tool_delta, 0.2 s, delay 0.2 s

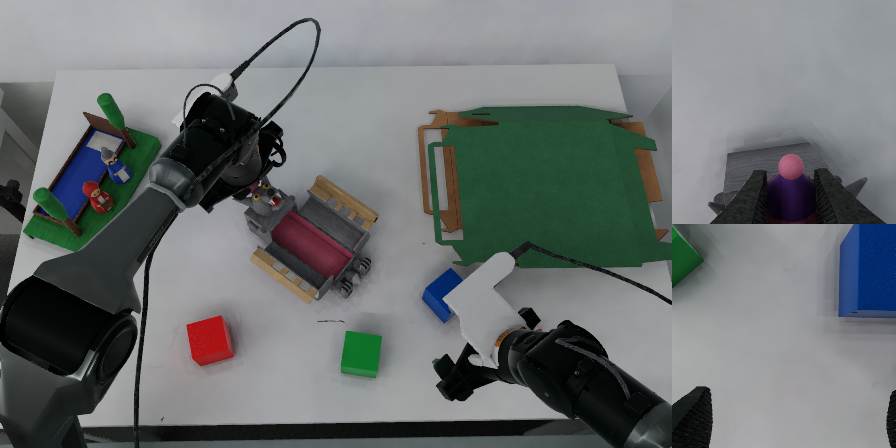R 152 761 175, -24 93 29, 77 0 64, 75. L -135 745 409, -3 98 22, 66 -14 74, 23. Camera 850, -1 91 42, 100 1 0

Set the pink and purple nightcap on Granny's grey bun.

R500500500500500500501 L518503490499501500477
